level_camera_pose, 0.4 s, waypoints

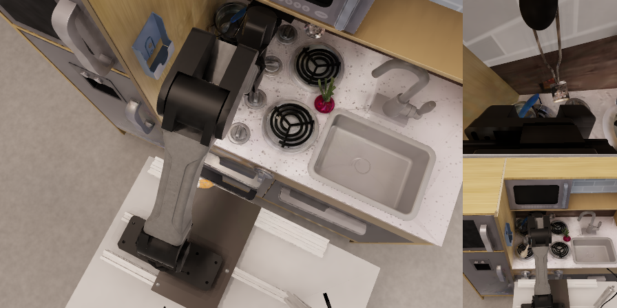R 52 778 509, 16 41 90, 90 31 -30, 26. Camera 813, 0 97 23, 100 0 0
R513695377516541590590531470026

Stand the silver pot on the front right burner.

R511696380515541590590531471026
